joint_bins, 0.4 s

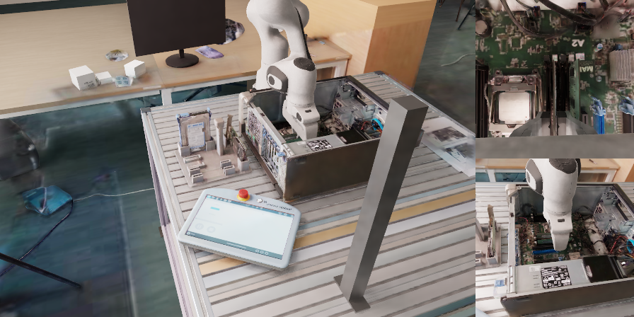R joints -9 25 28 -149 -47 165 -22, 346 194 48, -4 0 -100, 77 64 -3, 8. Camera 1487 402 812, -74 -28 -60, -36 93 0

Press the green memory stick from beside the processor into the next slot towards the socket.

99 106 165 118 165 116 100 26
